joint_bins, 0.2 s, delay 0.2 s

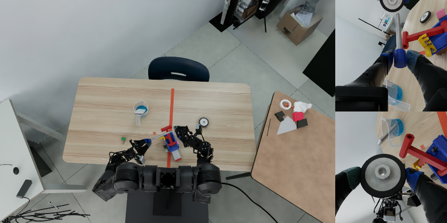R joints -16 1 8 112 73 -23 -61, 257 -44 204, 57 70 -43, -35 -27 -90, 63. L joints 16 -39 23 71 29 22 -60, 208 112 158, 58 -82 1, -40 -29 -87, 17. Camera -41 -6 1324, 35 1 -94, 2 -100 -1

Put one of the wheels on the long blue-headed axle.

132 127 126 121 128 131 131 62 128 128 128 128 128 128 128 0
